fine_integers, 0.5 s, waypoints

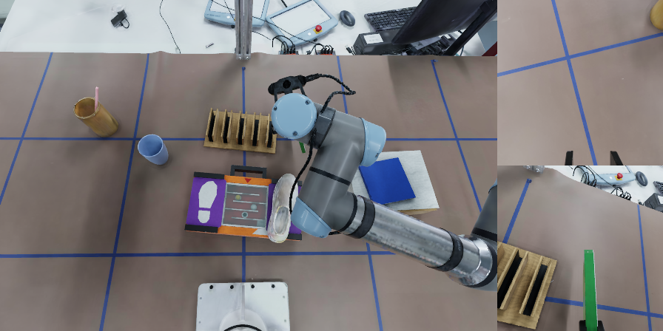R 551 -161 190, 44 -23 -87, 11 -95 31, 13. L 437 797 240, 8 -4 -100, -26 -97 2, 42. Camera 191 -3 820, 35 -2 -94, -2 -100 2
55114,-16118,19032,27799,2512,6166,1259,43656,79705,24021,30845,-4047,1253,4169

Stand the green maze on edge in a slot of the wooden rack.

58430,-11435,19898,30207,-1759,7252,0,43657,79700,24024,30845,-4048,1254,4147
